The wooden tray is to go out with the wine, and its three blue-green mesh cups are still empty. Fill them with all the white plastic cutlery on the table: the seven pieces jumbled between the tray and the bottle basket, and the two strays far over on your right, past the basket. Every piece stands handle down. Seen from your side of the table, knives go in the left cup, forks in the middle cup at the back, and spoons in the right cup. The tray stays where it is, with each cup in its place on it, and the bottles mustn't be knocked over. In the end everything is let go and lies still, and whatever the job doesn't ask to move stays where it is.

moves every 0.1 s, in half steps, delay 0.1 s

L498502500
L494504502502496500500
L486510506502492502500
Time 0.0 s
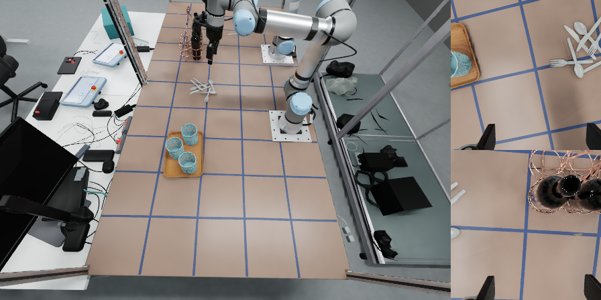C560 R481678597497600504494495600088 L492661473491600497523505597088

L476518511504484504500
L465528517506478506500
L457538523510472506500
L447546530512466506500
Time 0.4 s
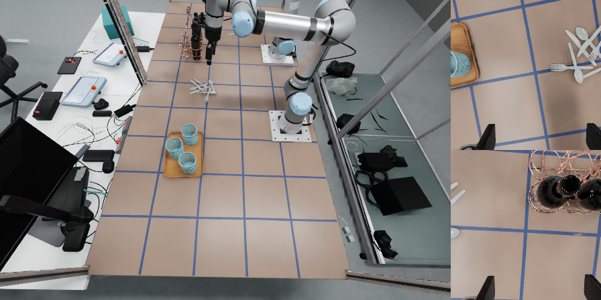C560 R481678597497600504494495600088 L489663474489599498516504599088

L439554534514460508500
L431562540516454507500
L425570545518450509500
L422576549522444509500
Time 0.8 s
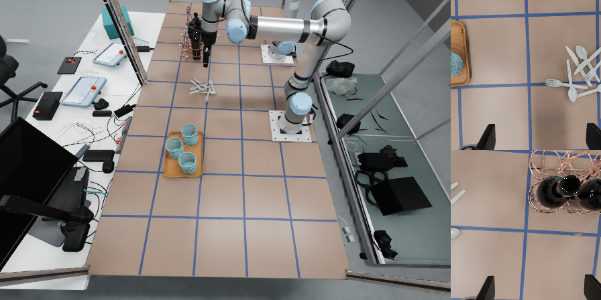C560 R481678597497600504494495600088 L481669478486599502499498600088

L420584553524440509500
L418590557528436507500
L416594561530434507500
L416598565532430505500
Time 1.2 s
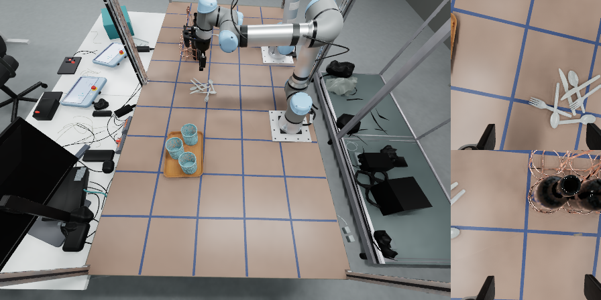C560 R481678597497600504494495600088 L472679484481598508474487596088

L418602569534428505500
L422606573536426503500
L426610575540424501500
L431612576542424499500
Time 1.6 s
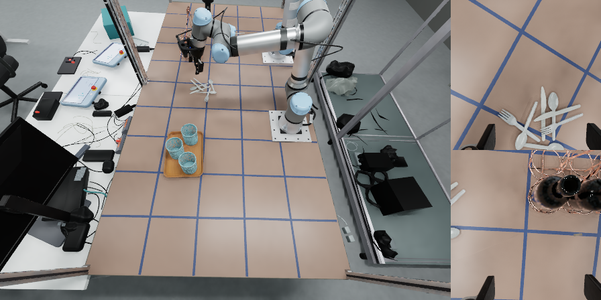C560 R481678597497600504494495600088 L462691492476596515448474581088

L437612578544424499500
L443614578546424496500
L449612580546424494500
L457612580548426492500
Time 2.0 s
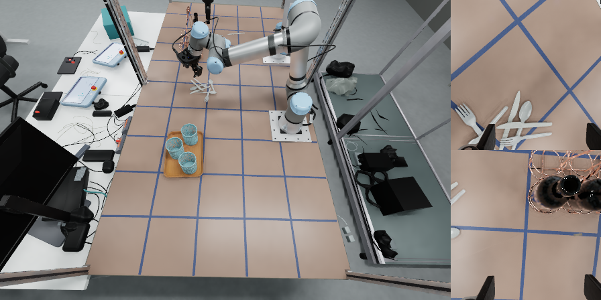C560 R481678597497600504494495600088 L454705501470592524425462554088

L463610579550426490500
L471608579552428488500
L479606577552430486500
L487602575551432484500
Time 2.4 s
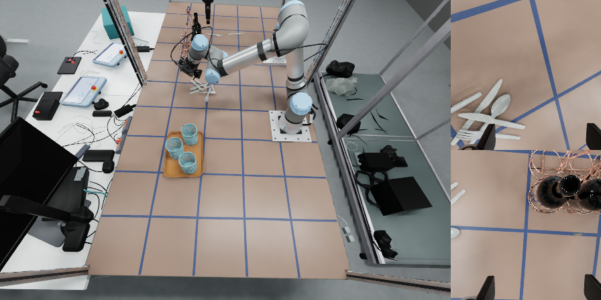C560 R481678597497600504494495600088 L449718510464588532412457520088

L492598572551436482500
L498594570549438482500
L504590568549442480500
L510584566547446480500
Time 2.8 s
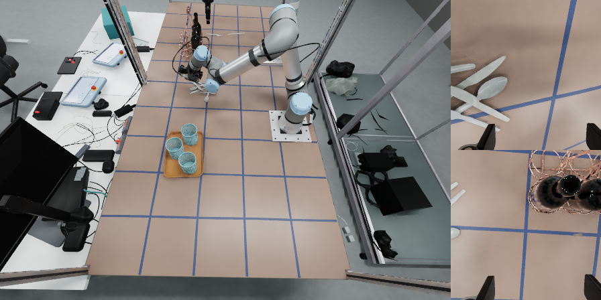C560 R481678597497600504494495600088 L448729519460583540408462487088

L514580562547448478500
L518574557545452478500
L522568553543456479500
L524562549539460481500
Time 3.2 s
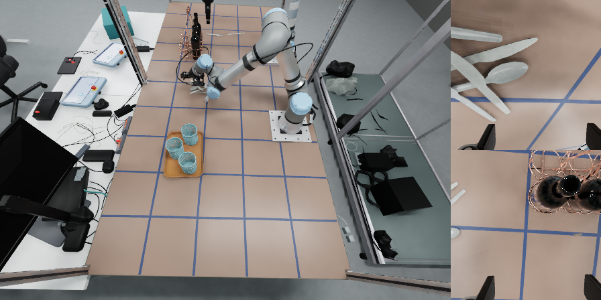C560 R481678597497600504494495600088 L449738526458578547411475461088

L525556543537464481500
L525550539533468483500
L523544535529472483500
L521536529526476485500
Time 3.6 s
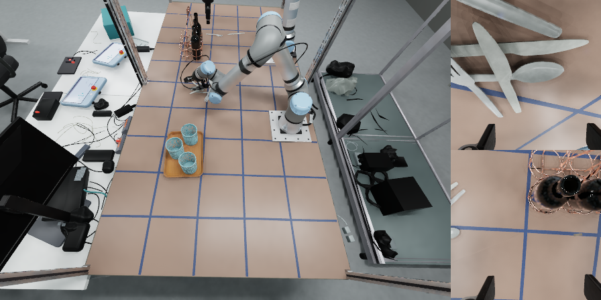C560 R481678597497600504494495600088 L452745531456574551417489446088

L519530525522480487500
L517524519518484489500
L512518514514490492500
L510512510508494496500
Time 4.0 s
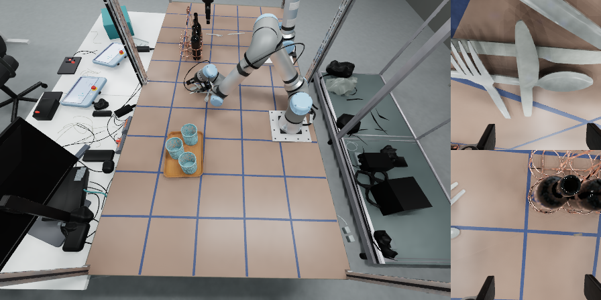C560 R481678597497600504494495600088 L454748534455571554421498438088

L506508506506496498500
L504504504
L504504504
L502502502
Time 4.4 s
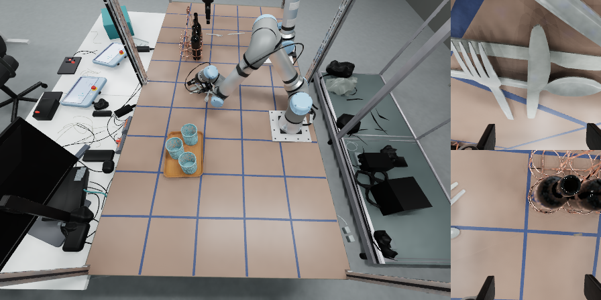C560 R481678597497600504494495600088 L455749534455571555422500437088

hold
hold
hold
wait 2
L500502500498502500460
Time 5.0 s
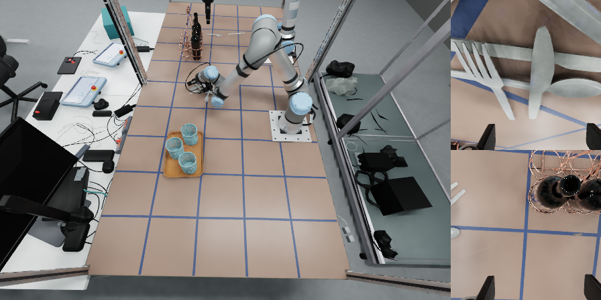C560 R481678597497600504494495600088 L455749534455570555422500437088

L502504500498502500460
L502506502498502500460
L502506502
L502506502500502500460
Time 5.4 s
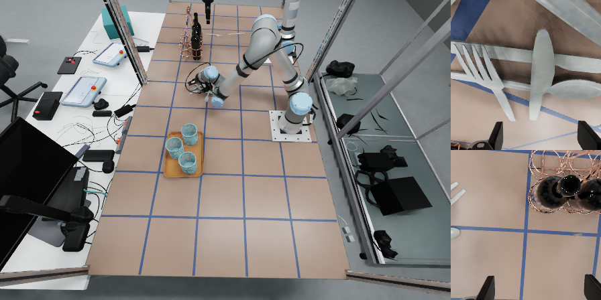C560 R481678597497600504494495600088 L455750535456571555422500438061

L502506502500502500465
L502506502500502500478
L502506502500502500478
L502508502500502500489
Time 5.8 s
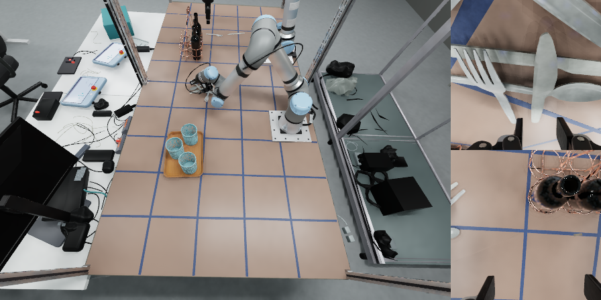C560 R481678597497600504494495600088 L456750535456571555421500438027

L502508500
L502508500
L502506500
L502506500
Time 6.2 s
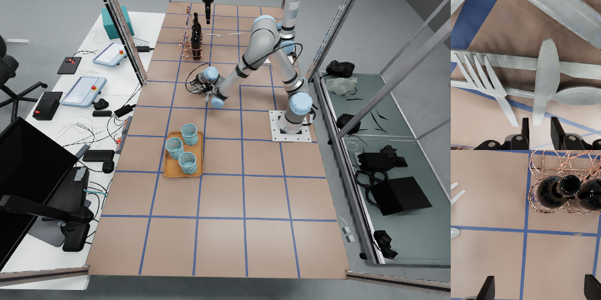C560 R481678597497600504494495600088 L456751535457571556421500439025

L502506500
L500506500
L500508500
L500508500
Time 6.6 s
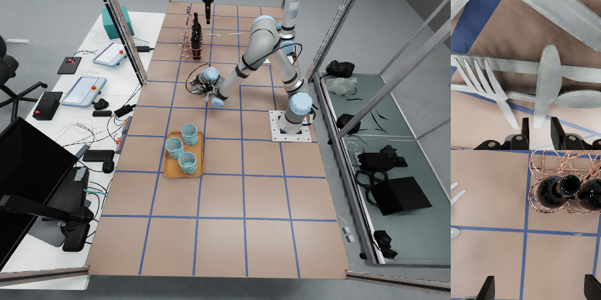C560 R481678597497600504494495600088 L456752535457571556421500439025

L500508500
L500508500
L498508500
L498508500
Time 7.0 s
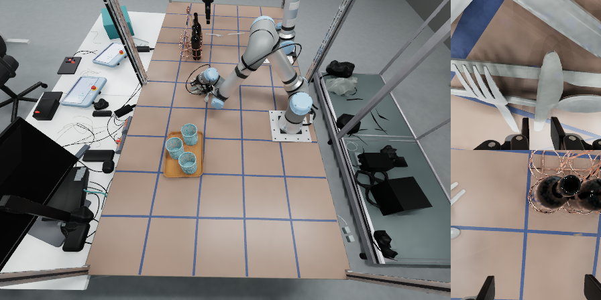C560 R481678597497600504494495600088 L456753535457571556421500439025

L498508500
L498506500
L498506500
L498506500
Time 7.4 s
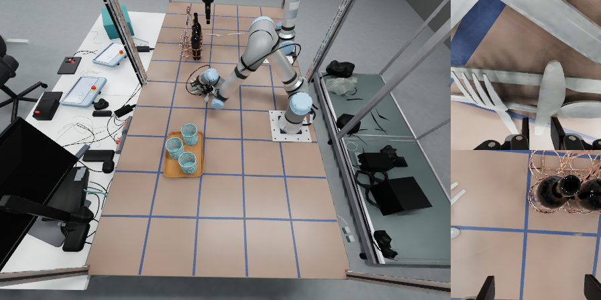C560 R481678597497600504494495600088 L456754535457571556421500439025

L498506500
L498506500
L498508500
L500500500
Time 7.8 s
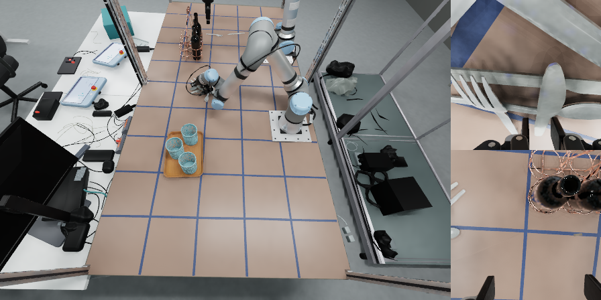C560 R481678597497600504494495600088 L456755535456571556421500439025

hold
L500498500
L500496500
L500494500
L500494500
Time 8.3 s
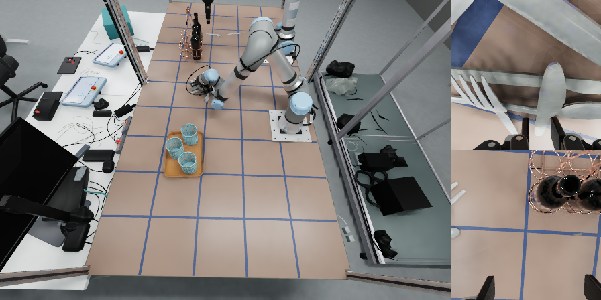C560 R481678597497600504494495600088 L456755535457571556421500439026

L498496498
hold
L498498498
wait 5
L498474498
L500452498
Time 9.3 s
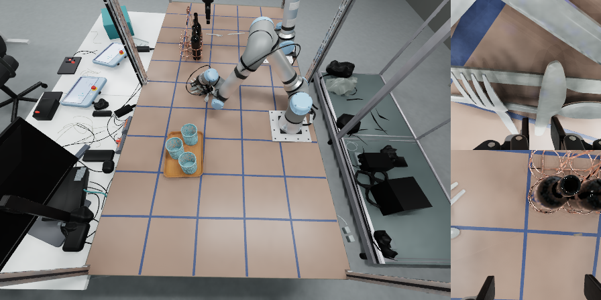C560 R481678597497600504494495600088 L456754535457571556421500439026

L500454498
L502464500
L502480500
L502490500
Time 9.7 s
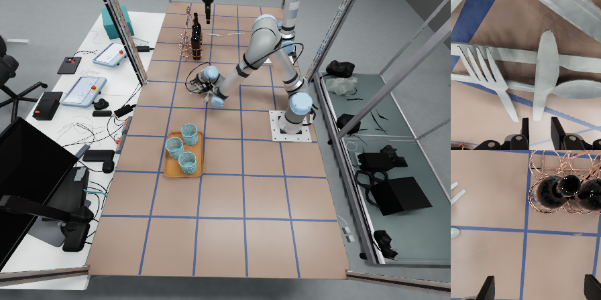C560 R481678597497600504494495600088 L456749535456571556421500439026

hold
hold
hold
hold
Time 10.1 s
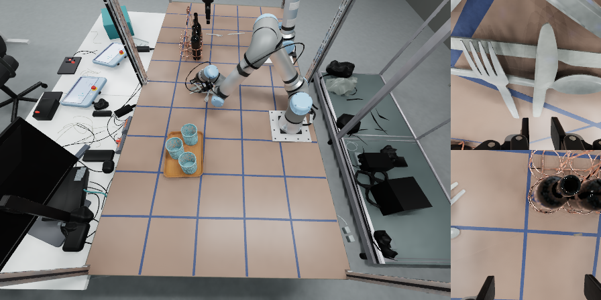C560 R481678597497600504494495600088 L456748535456571556421500439026

hold
L500514500
L500536500
L500548500
L500546500
L498534500
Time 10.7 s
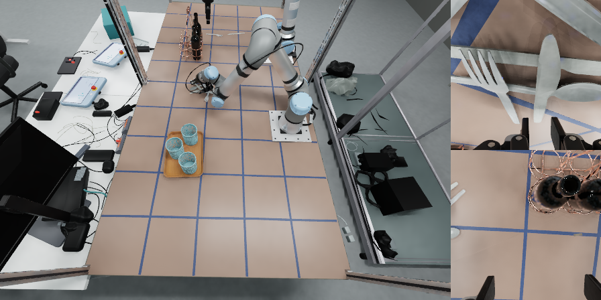C560 R481678597497600504494495600088 L456752535457571556421500439026

L498520500
L498510500
L498506500
L498504500
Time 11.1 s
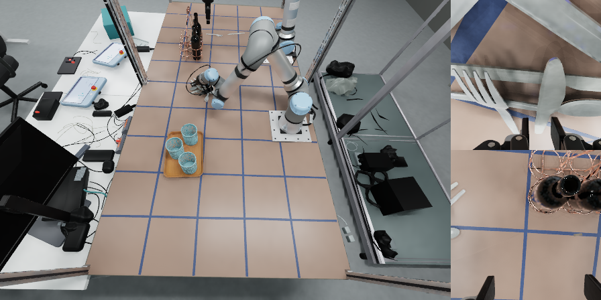C560 R481678597497600504494495600088 L456754535457571556421500439026

hold
hold
hold
hold
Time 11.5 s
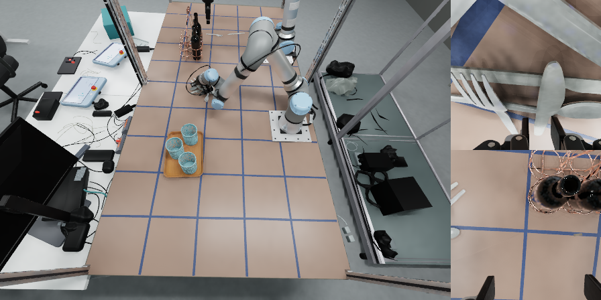C560 R481678597497600504494495600088 L456754535457571556421500439026

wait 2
L500498500500500500475
L500498500502500498475
L500498500500500500475
hold
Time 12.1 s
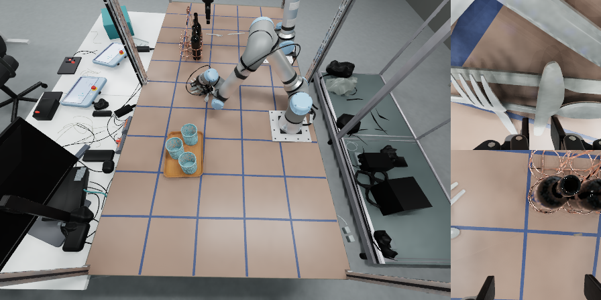C560 R481678597497600504494495600088 L456755535457571556421500439013

L500474500500500500488
L500450500500500500489
L499426482486506508489
L501410462473512517489
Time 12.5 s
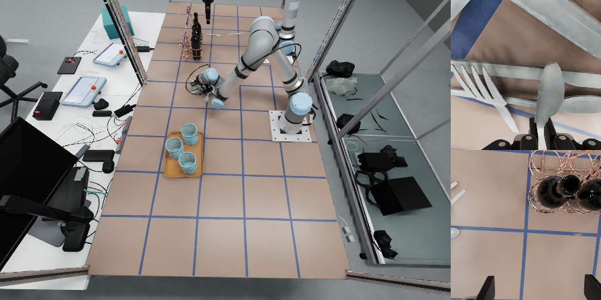C560 R481678597497600504494495600088 L456751535457571556421500439012

L502404444461518521490
L502398432451522526490
L501396426447524526490
L501394422443526524490
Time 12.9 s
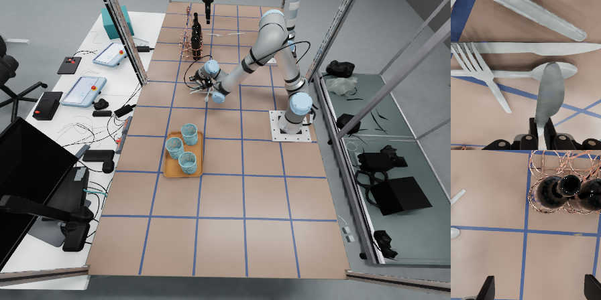C560 R481678597497600504494495600088 L456739528454575547417483447012

L503394420441530520490
L503394420441532518490
L503392420440534514490
L501390420440534512490
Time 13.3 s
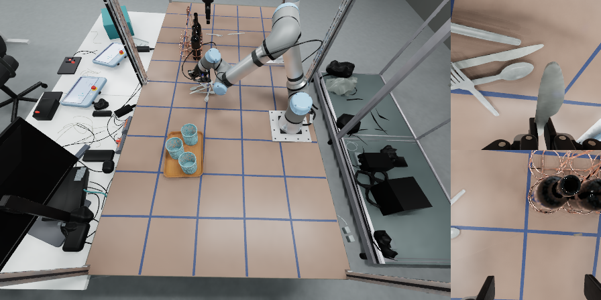C560 R481678597497600504494495600088 L456726519452581534414465464012

L501390420442536508490
L501390420442536506490
L502416440456528503490
L501442458470520501490
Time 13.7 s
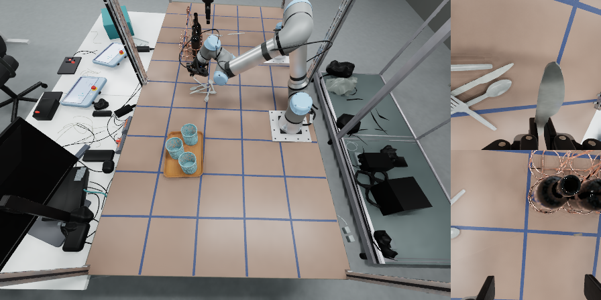C560 R481678597497600504494495600088 L456714510454586521411456486012

L501466474482512501490
L500482486490506500490
L500492492
L500496494
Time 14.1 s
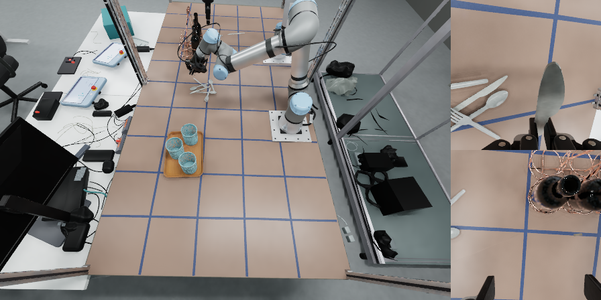C560 R481678597497600504494495600088 L456710507455587517411455494012

hold
hold
hold
hold
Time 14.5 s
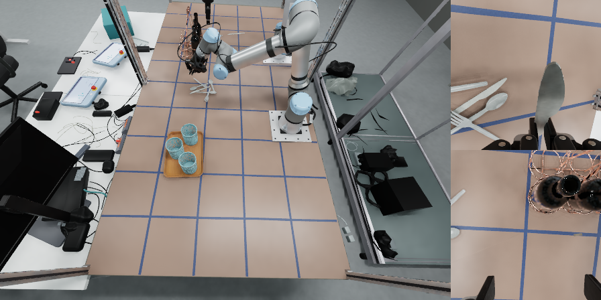C560 R481678597497600504494495600088 L456709506454587516411454495012

hold
L498502496
L491502482498502500490
L481504459494506500490
L468506429488510498490
L456506395482514499490
L445508364476518497490
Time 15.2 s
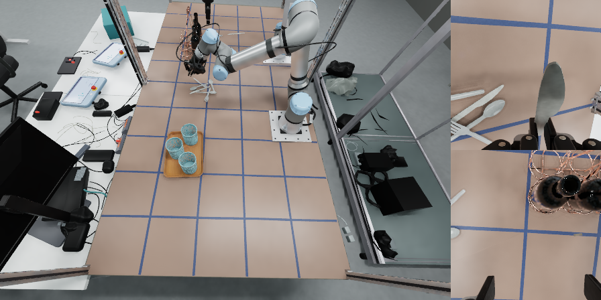C560 R481678597497600504494495600088 L453709500454588515411454498012

L440510332472520495490
L437510304468524493490
L438512276464528491490
L444512254462532489490
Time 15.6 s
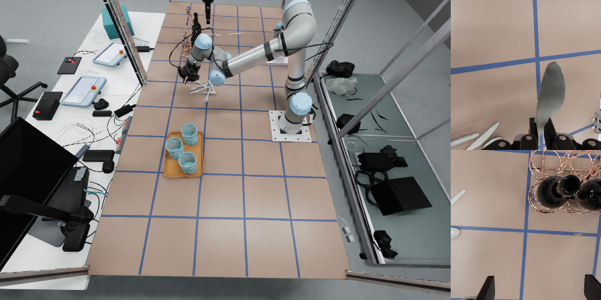C560 R481678597497600504494495600088 L446710480457590508411456512012

L453510233462534487490
L469508291472526489490
L479508281472528487490
L488508270471530485490
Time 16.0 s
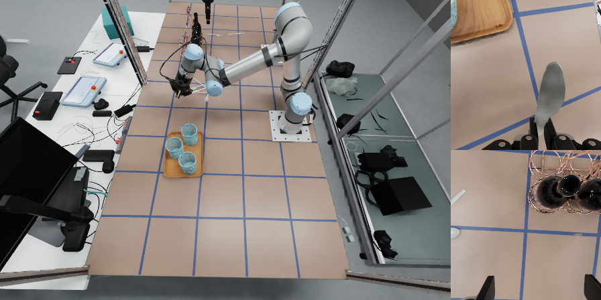C560 R481678597497600504494495600088 L440711451461592500412463529012

L499508244469534481490
L503508294475528483490
L513508283477528481490
L524506277477530481490
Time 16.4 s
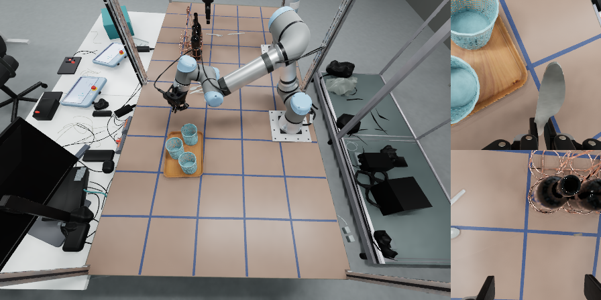C560 R481678597497600504494495600088 L440711424467594493414473544012

L536506259477534479490
L549506248479536477490
L560504252481536477490
L566504266483534477490
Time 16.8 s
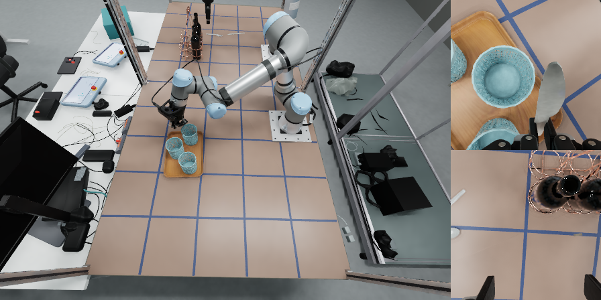C560 R481678597497600504494495600088 L444711395474596488419485557012

L569504288487532478490
L568504312489528480490
L563504342491524482490
L554502374494520486490
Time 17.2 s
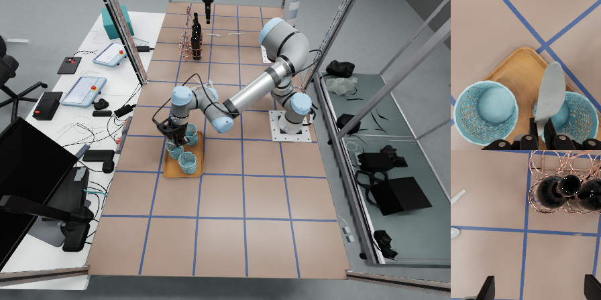C560 R481678597497600504494495600088 L452711370481597486427495568012

L541502411496514488490
L528502443498510492490
L517504467500506496490
L509504484
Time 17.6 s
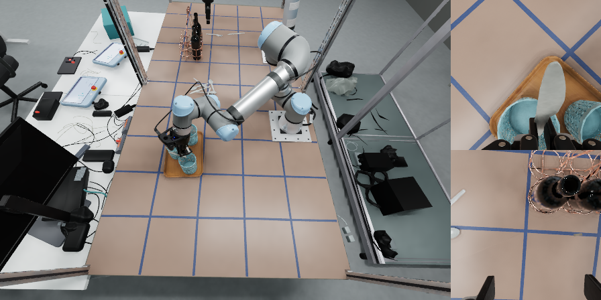C560 R481678597497600504494495600088 L457711360484597485430500572012

L504504492
L502504496
L500504500
L500504500
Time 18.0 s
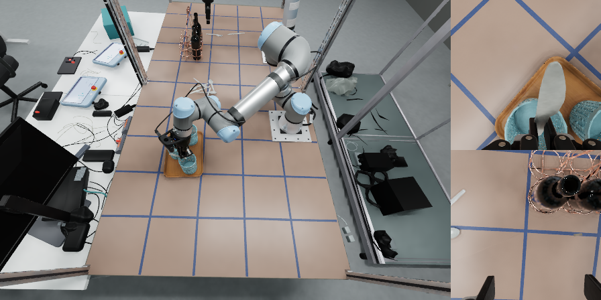C560 R481678597497600504494495600088 L457711359484598485431500572012

hold
hold
hold
hold
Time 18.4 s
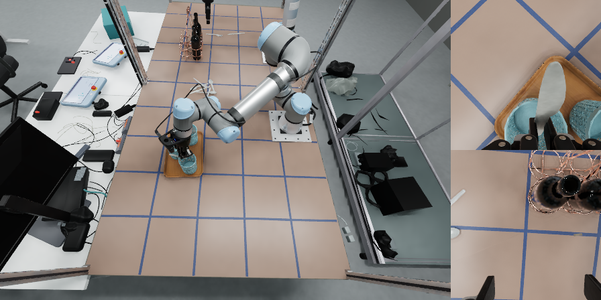C560 R481678597497600504494495600088 L457712359484598485431500572012

hold
L500528502
L504592506
L512652514
L519670517
L517636517
L512590514
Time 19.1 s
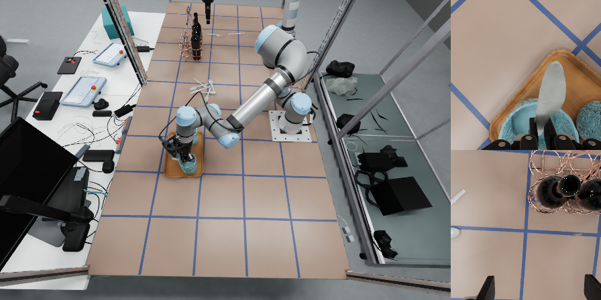C560 R481678597497600504494495600088 L458728360484598485431499572012

L508550510
L504526506
L502514504
L502508502
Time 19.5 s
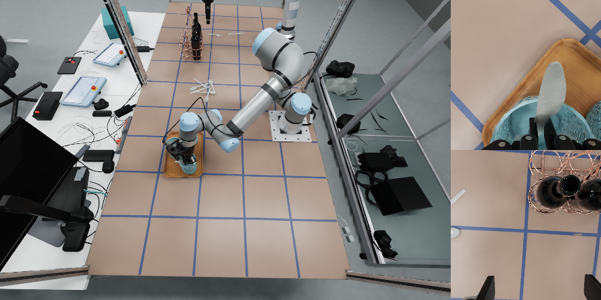C560 R481678597497600504494495600088 L459734361484598485431499572012

L502504502
hold
hold
hold
